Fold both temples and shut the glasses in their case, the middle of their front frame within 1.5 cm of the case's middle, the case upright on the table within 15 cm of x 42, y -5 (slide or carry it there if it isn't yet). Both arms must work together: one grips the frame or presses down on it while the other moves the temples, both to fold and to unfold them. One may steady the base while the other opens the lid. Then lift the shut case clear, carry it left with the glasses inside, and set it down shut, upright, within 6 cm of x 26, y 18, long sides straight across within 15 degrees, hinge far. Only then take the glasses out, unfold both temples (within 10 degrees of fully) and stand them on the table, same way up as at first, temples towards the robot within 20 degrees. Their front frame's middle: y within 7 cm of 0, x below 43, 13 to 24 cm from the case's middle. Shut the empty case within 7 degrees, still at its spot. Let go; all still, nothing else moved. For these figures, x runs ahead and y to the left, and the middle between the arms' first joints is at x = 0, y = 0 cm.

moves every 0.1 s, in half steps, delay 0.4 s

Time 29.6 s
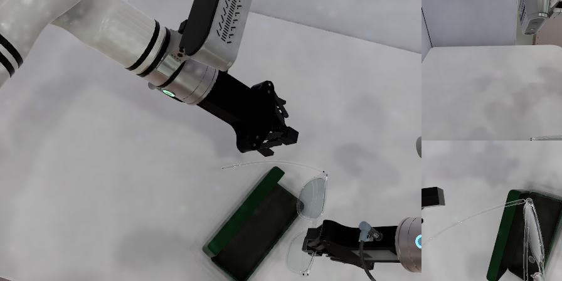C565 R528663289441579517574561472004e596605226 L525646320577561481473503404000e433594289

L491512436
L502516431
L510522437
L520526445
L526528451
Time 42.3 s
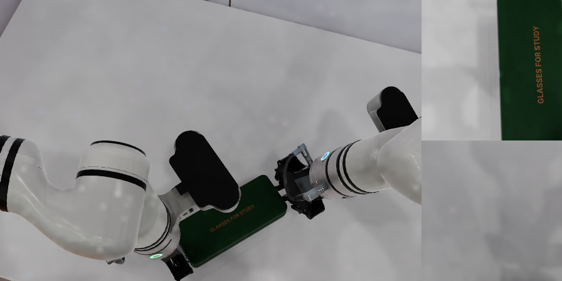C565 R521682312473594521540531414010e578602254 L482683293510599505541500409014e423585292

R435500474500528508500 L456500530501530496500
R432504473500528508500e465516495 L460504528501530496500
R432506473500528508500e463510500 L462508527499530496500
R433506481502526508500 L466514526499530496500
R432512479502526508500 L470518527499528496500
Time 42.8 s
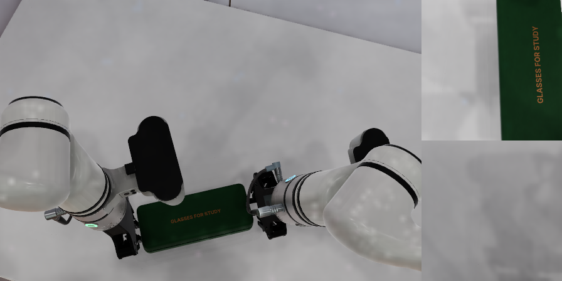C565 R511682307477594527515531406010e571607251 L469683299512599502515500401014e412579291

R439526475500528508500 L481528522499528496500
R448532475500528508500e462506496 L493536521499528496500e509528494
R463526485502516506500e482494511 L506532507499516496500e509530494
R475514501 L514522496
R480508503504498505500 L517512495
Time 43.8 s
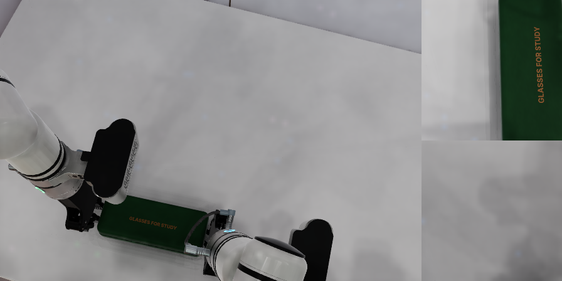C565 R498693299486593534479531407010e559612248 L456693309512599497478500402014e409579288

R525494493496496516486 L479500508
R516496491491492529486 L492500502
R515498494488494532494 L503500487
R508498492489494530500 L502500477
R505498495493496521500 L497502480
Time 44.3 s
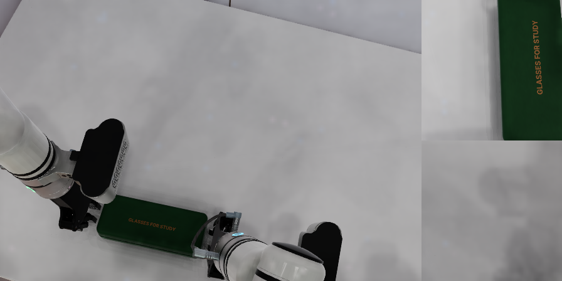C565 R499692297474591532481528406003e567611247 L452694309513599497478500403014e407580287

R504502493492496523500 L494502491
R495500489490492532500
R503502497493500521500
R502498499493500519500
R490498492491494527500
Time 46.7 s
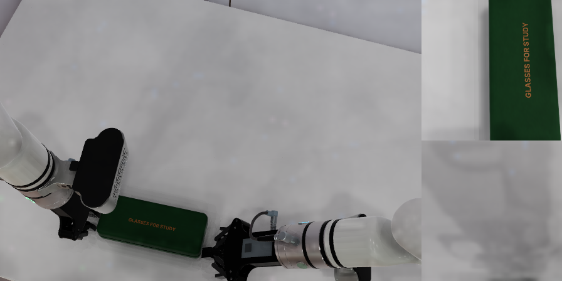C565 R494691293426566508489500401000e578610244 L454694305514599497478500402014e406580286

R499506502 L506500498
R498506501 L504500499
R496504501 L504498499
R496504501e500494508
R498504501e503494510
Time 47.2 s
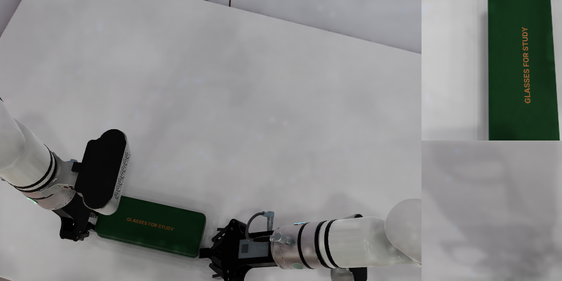C565 R494693293426567508489500401000e576610245 L454694305513599497478500403014e406580287

hold
L504500501
R500498500 L504500499
R498492501
R498490501
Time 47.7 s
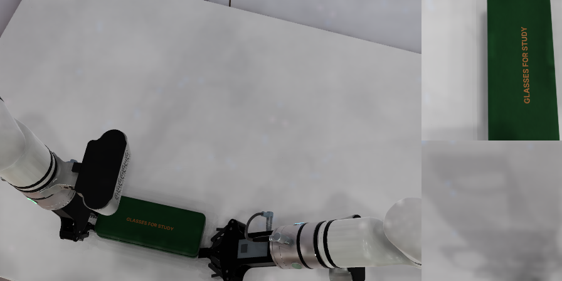C565 R494694293426566508489500401000e576609246 L454694305513599497478500403014e406580287

R497488503
R497488503
R497488505
R499492504
R503498503
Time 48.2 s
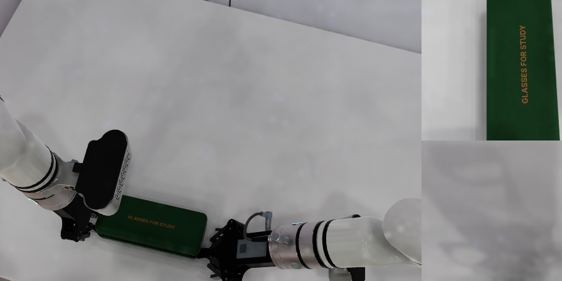C565 R493692292426567508489499401000e577609246 L455694305514599497478500403014e406580287

R504500501
R504502501
R502502501
hold
hold
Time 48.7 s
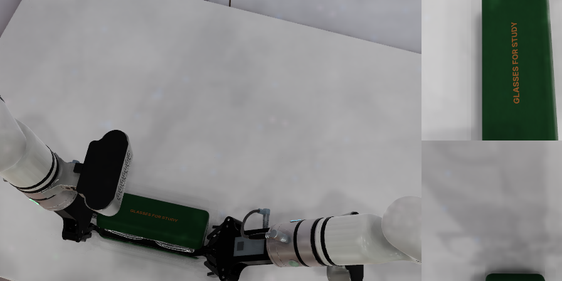C565 R492690293426566508489500401000e578608246 L455694305514599497478500403014e406580286

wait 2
R502498501 L479498506
R502494501 L459496511
R502494501 L458484491
R501494502 L472474466
R501494502 L503476449506502500506
R499496502 L523482446513502503506
R499496502 L538482442515504502500
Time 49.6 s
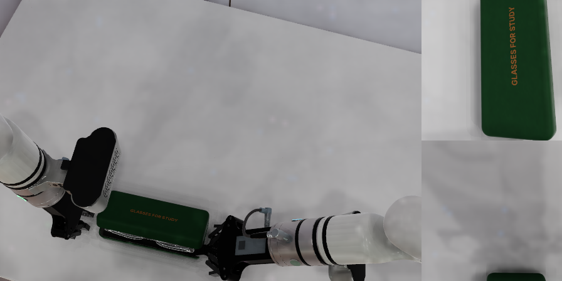C565 R493690293426567508488500401000e579608246 L449693305514599497478500402014e403578285

R499496502 L547490458515504502500
R501496502 L561498471513504503500
R499496502 L570498477513502503500e541572491
L546498485508502500500e526550489
L548498501510500499500
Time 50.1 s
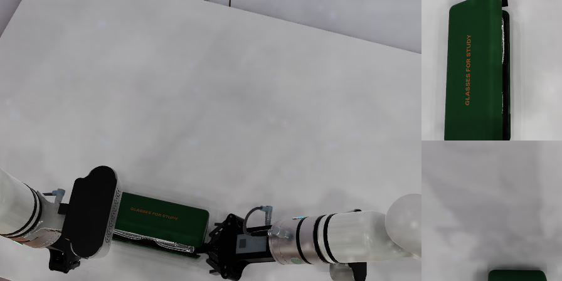C565 R493689294426567508488500401000e579607246 L457687292512599508479511403020e401580282

R500498500 L553500521513500503500
L573498517515504500500
L540492518509500502500
L516486512
L503484518
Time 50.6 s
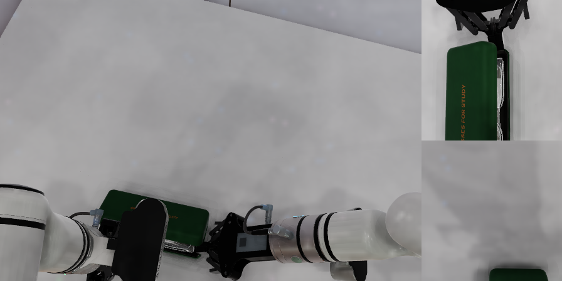C565 R493689294426567509488500401000e579607247 L470687292511598517478519404020e408590281

L502484516
R529496494e527490493 L504484515
R558492486e547486481 L502486516
R559498488 L501490512
R529502494 L502490514
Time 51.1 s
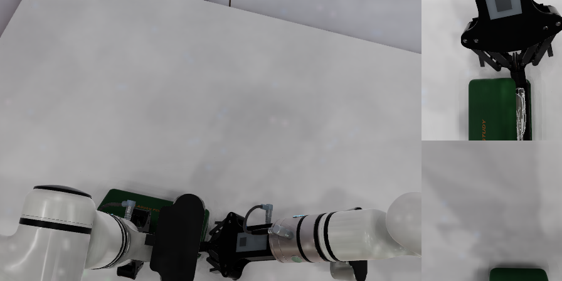C565 R493688294426566508489500401000e581607246 L476684296510597521478523405020e416592285

R504500499 L504490515
L506488521
L503490520
L504492522e501498502
L504492524e501500502
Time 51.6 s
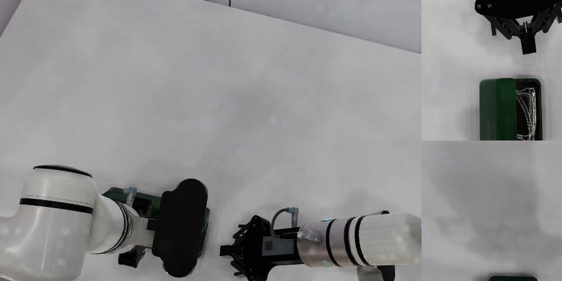C565 R501687292426567509489500401000e585605244 L476681299510597521478523405020e416590286

L504496514
hold
L497512490499500502500
L495522483497500505500
L495524481
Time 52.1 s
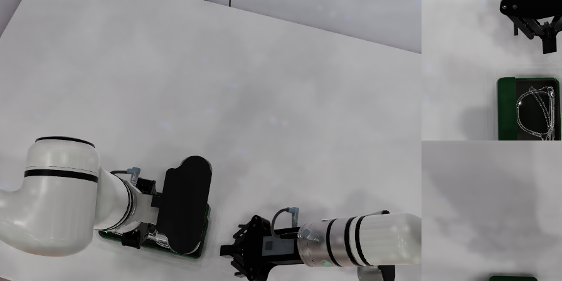C565 R502687292426567509489500401000e585605244 L477679304510597521478523405020e417590287

L496520485499500504500
L496518486
L497514488499500502500
L495512491
L497512490499500502500
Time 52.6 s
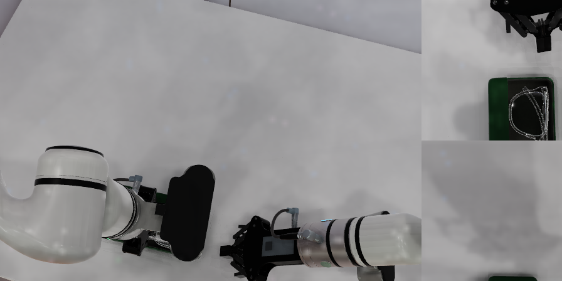C565 R501687292426567508489500401000e585605244 L477683301507598520478521405020e418591287

L497512490
L497510490499500502500
L498506494
L499504496
hold
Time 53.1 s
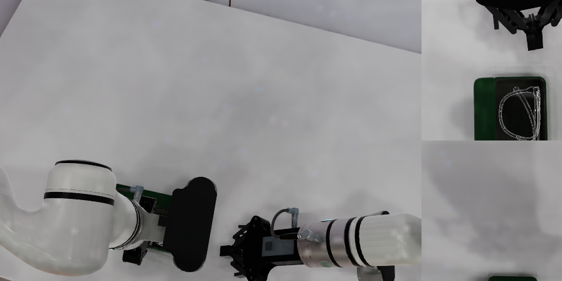C565 R501687292426567508489500401000e585605244 L476686299506598519477520405020e420593286

hold
R511492495514490496514 L498510501
R523486492525478493512 L499518502
R534484495528476490510 L499520502
R534480497528476488500 L500516500
R529476494528476488500 L500510500500500500492
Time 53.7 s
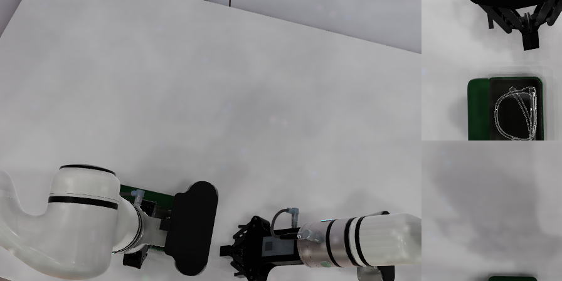C565 R502686291426567508494506400007e588604243 L476688299505598519477520405020e420594285

R532478497528476488500 L502508499500500500492
R532478495528476490500 L500506500500500500494
R530476496528476490500 L499504498
R528476497528474488500 L499502498498500501488
R529474498528474488500 L499502498498500501488
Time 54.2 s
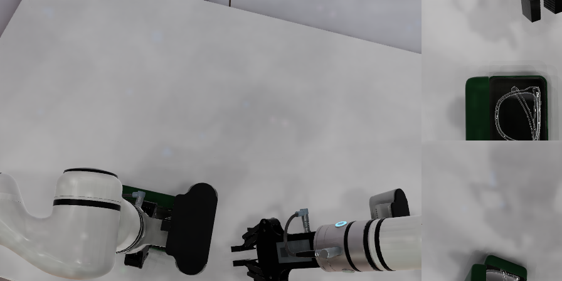C565 R508680289429570509516528405012e594600241 L476691299505598519478520404013e421595285

R526472497526474489500 L499492498500500500493
R526472497526474489500 L499484498500500500493
R526472497528472488500 L498466492500500500494
R526472497528472488500 L497450488
R526472497526472489500 L502460479497488490494
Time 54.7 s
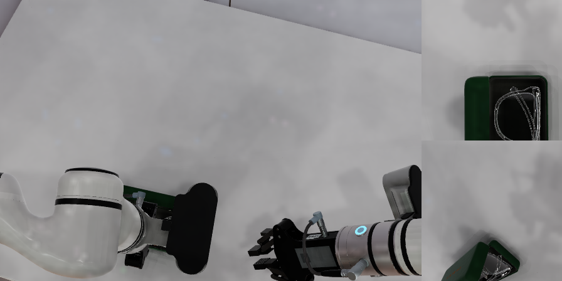C565 R513674287433573510540548422012e601594240 L476691299505598518478519404007e420595285

R524472498526472489500 L507474473493474481494
R524472496525472487500 L510482468488470480494
R524470496525472487500 L517480471488470478494e467518461
R524470498526472489500 L522480473488470478494e471520460
R526472497524472489500e514478490 L525482477486468479494
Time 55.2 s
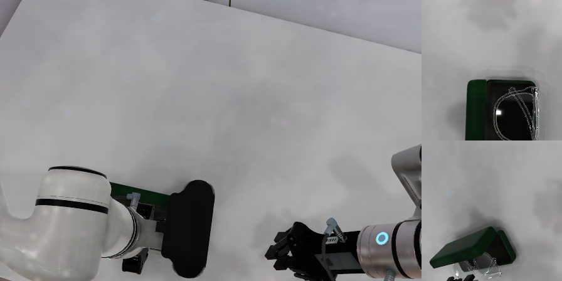C565 R519665285437577512564559451012e606586238 L477682293511598516491517402007e416594283

R516484500512484492500 L533480483484468479494
R508496500 L533482485485470481494
L539482490484470479494
L539484491482470480494
L539486498481470482494
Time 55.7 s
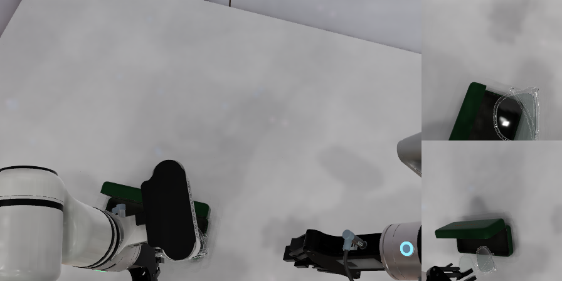C565 R523659285440579513576561476012e609581237 L482677288524597510518506402007e410597276

L539486500479472483494
L542486501478472481494
L540486504478470481494e510522477
L540488504477470483494e513524478
L541488505477472483494
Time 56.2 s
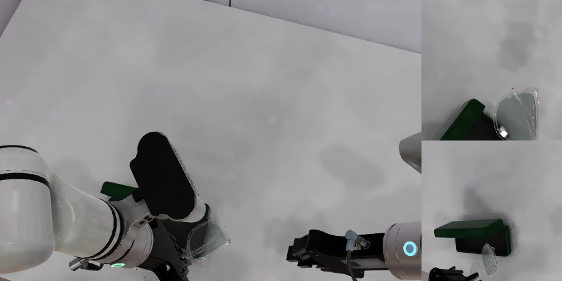C565 R523659285441580513576560476012e610581237 L493673287539592502544483412007e410601271

L539488508475474484494
L539488508475474484494
L540488510473474485494
L542486509473474485494
L541486512474474486494
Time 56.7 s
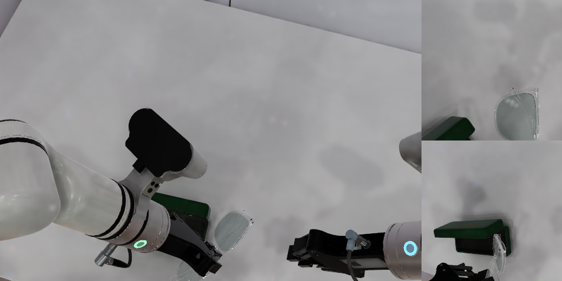C565 R524659285441580513576560476012e610581237 L503670289552585495561459432007e413605268

L542486509472476487494
L527492507483486490494
L522490506485490492494
L525490508481486493494
L525490510483486492494
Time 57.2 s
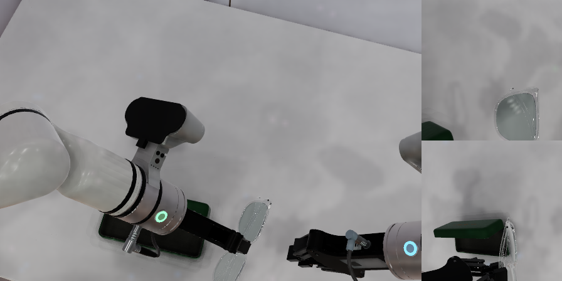C565 R524659285441580513576560476012e610581237 L512668291563577489567439458007e417608267

L518492504490494494494
L513492503491494496494
L513490503490492494494
L513492503490494494494
L513492503489494497494
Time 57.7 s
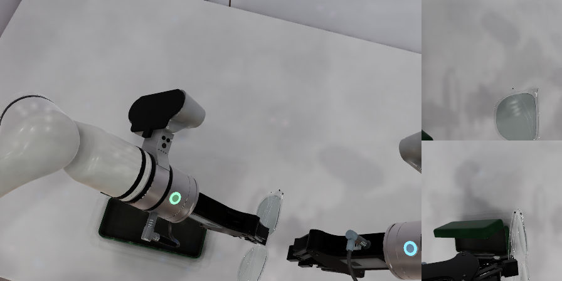C565 R524659285441580513576560476012e610581237 L517666292568572486567431472007e421609268

L514490505491494496494
L513490503490494494494
L509494502493494496494
L504496501
L502498501
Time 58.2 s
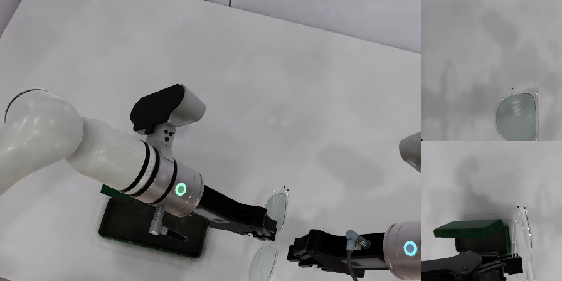C565 R524659285441580513576560476012e610581237 L519664293571568484566427482007e422609269

hold
L502496501
L502496501
hold
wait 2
R492514500501502504500
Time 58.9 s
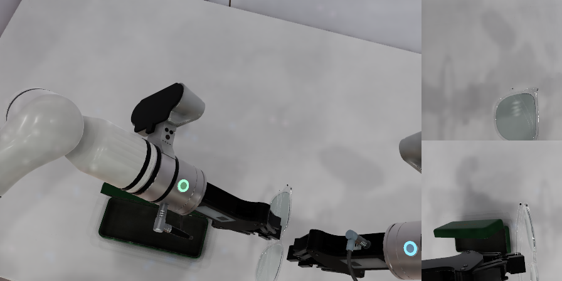C565 R524659285441580513576560476012e609582237 L520664293572567484565426485007e423609269

R484526500502502506500
R485524498502504506500
R486512502
R490510503
R488510503
R490510503
R488510503
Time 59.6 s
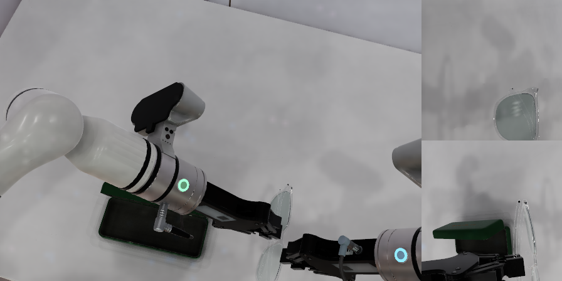C565 R521663285439578515574562476012e608585236 L520664293573567484565426485007e423609269

R488510503
R488510503
R490506503
R493504504
R493504504
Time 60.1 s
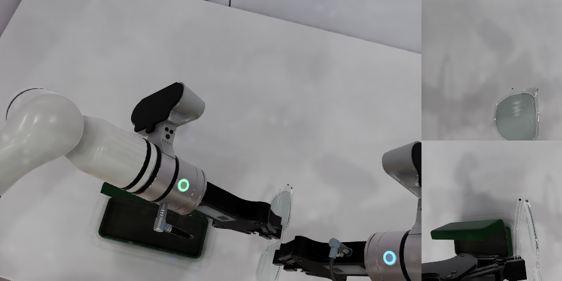C565 R519666285439578515574563475012e607587236 L520664293573567484565426485007e423609269

R495504504500500500488
R497500503500500500488
R499500502501500502495
hold
hold
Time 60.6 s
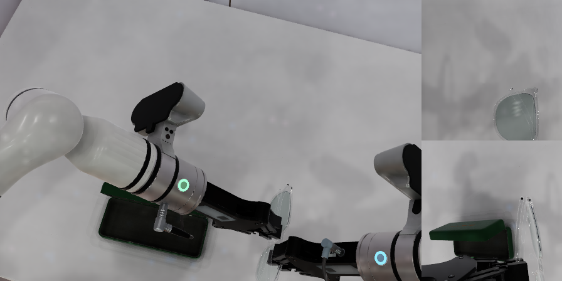C565 R518667285439578515574562475005e606588237 L520664293573567484565425485007e423609269

hold
hold
hold
hold
hold
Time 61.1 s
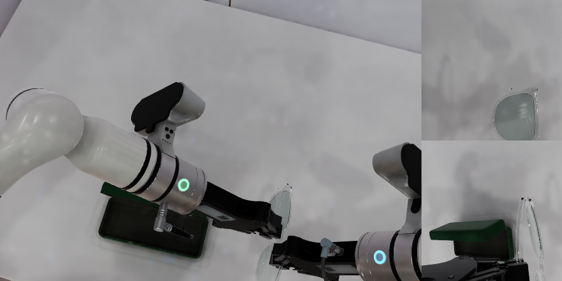C565 R518668285439578515574563475005e606588237 L520664293573567484565426485007e423609269

L500500500500500500514
L500500500500500500510
L500502500501502502507
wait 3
R501502496504492499497 L495494512495504495500
R502504493510488497497 L491490521492506492500
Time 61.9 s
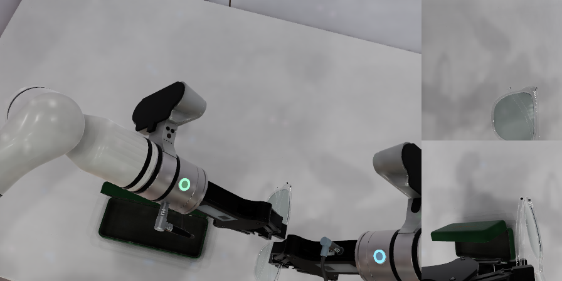C565 R518667286439577515574563476004e606589237 L521663293573567483565426485016e423609269

R502504493508490498497 L494486524494504491500
R503504495508490498497 L500490516501498496500
R505502496508490498497 L505494517506492498500
R506504498508492498497 L503498518508490498500
R506504498506494498497 L501502512506492498500
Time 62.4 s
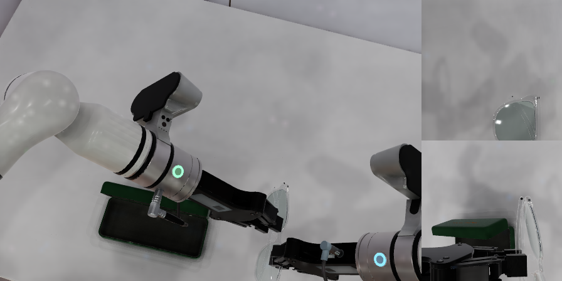C565 R518668285438577515576563484004e606589237 L519663296574563478562422486016e424608271

R503502497506494498497 L502502508506494498500
R504502499505494496497 L505500509506494498500
R504502499503496497497 L504500507504494499500
L505502503
hold
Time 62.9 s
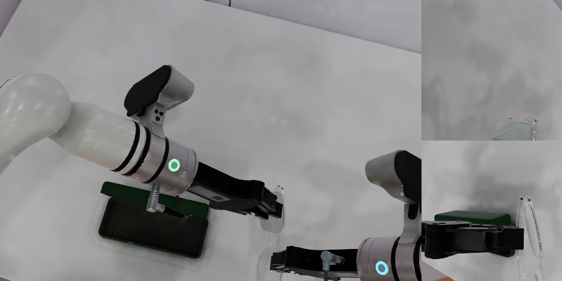C565 R518668284438577515577563493004e606589236 L520662300577563487561422486016e423609270

L504502499500502500490e496494507
L504502499500502500490e496494507
L502500501502500499495
hold
hold
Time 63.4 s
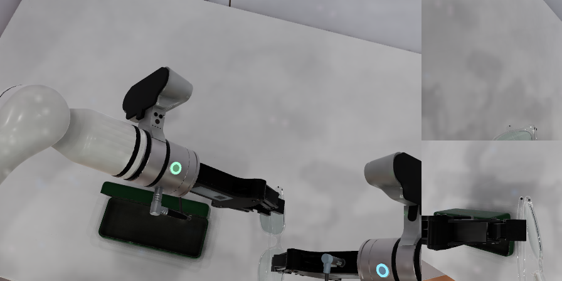C565 R519669284439577515578563495004e606589236 L521662300577563490561422487011e422610268

hold
L500500500500500500507
R501502496510488497497 L484492496498508499500
R504504493519476495497 L469484492496516499500
R504504493522472496497 L462478492494518502500
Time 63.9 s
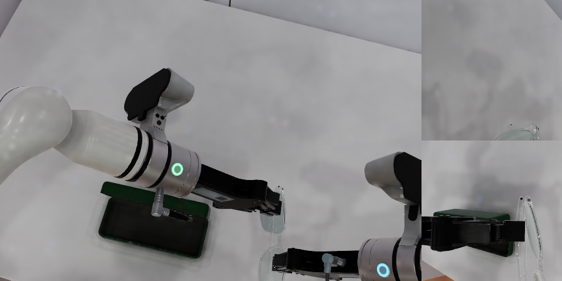C565 R519669284439578515578562498004e607589235 L520662300577562489561422486006e421608270

R506506492522472496497 L463478493494520502500
R506506492522472496497 L465480493495520504500
R508508492521472494497 L465480493493518504500
R508508492521472494497 L465482495493518506500
R508508492521470494497 L467482494493516506500
R504506493510484497497 L482488501499508502500
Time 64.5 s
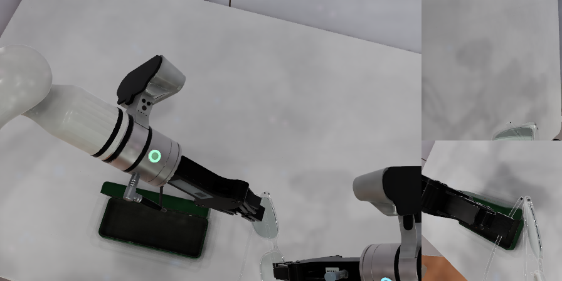C565 R519669282438577515577555533004e607588235 L512657296573562472558421480006e421603276

R502504491 L493496506
R502504493 L498500507
R502504493 L498500507
R502504493 L500500506500500500514
R502504493 L499500504500500500511
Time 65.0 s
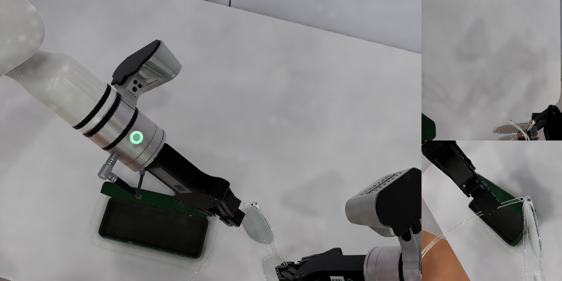C565 R520670282438577515571548551004e607588234 L507654294569562463558422477006e421599281

L500500500500500500506
hold
hold
hold
R501498502496506501497 L484482502494492502500
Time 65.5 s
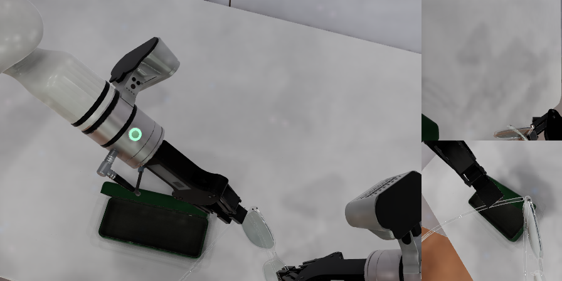C565 R520671281438577514571548551004e607588234 L507654295569562463558422477016e420599281

R499498502494510502497 L469464506488484501500
R500500506490512501497 L470456498494486500500
R499502511488516501497 L482456480501490498500
R496500516482522503497e491510506 L497472466507492496500
R494498516480526503497 L502494462507490496500
R494500516478528504497 L513516463507486496500
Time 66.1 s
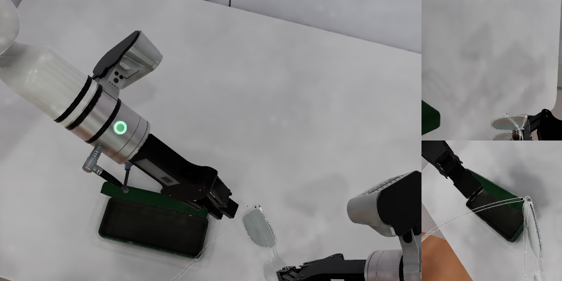C565 R521671281439578514575552541004e607589234 L503647295572561467560422486016e415599277

R493500514478526504497 L521528463509484495500
R493498519478526504497 L533540491509484495500
R492496517480526503497 L538548519509484495500
R493498512488516503497 L528536519508488498500
R494498508490512503497 L529534517504492499500
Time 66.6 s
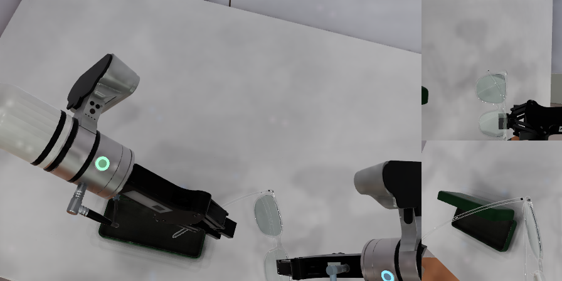C565 R520671285440579514580559509004e605590236 L506649287577561480559420486016e410604266

R494496508486518504497 L536542527506494498500
R492492508486518504497 L540546526506494498500
R492494508486518504497 L539538521502498499500
R492494510486520502497 L539534514498502501500
R496496507492512500497 L532524504
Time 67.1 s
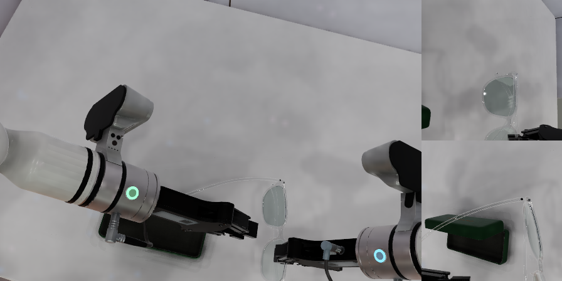C565 R519671288440579514578561488004e604590239 L513658293579560491559420487016e414609260

R497498503 L525514493
L512508492499502498490
L507502496499502498490
L501500498500500500495
hold
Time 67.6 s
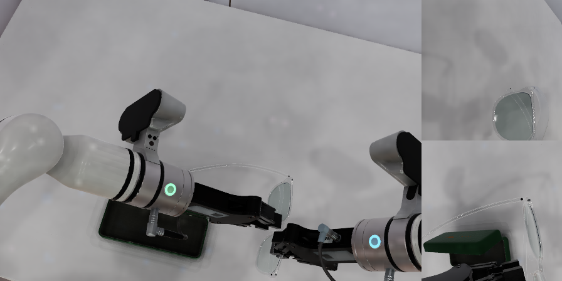C565 R519670289441579514574561472004e604590240 L521666296579560492559420487016e421612262

hold
hold
L499502498500500500506
hold
R497496505492510502497 L481490505502494499500
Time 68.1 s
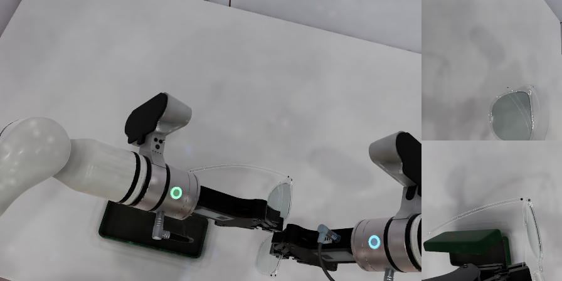C565 R519670289441579514575561473004e604590240 L522666296580560491558420487006e421612261

R496494507485520504497 L462476512506486498500
R495494514481526505497e492508502 L447468512508480498500
R500498515478530504497e493508504 L441468510508478498500
R500498516478530504497 L440470502508478498500
R501496518482528503497 L447474496506480498500
R502496514490518501497 L466484497504486499500
R501498512492512500497 L478492496502490501500
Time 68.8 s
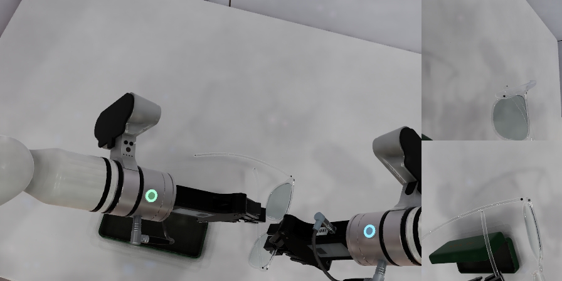C565 R516668291440578514565559451004e603590241 L513660299581558505558419490007e415612252

R502498514490516501497 L478490494504490501500
R503498510494510502497 L486496493502494501500
R504500505 L496502493
R504500505 L499502496500500500514
R503500503 L499502498500502500510
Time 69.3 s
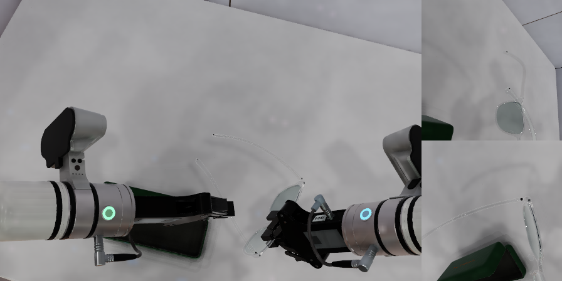C565 R516667293440579514553552433004e601591243 L504655299580557519559419494007e409611240

L493496496498500501506
R500500500502500499497 L486488495
L483486498
L485490500
L489490499
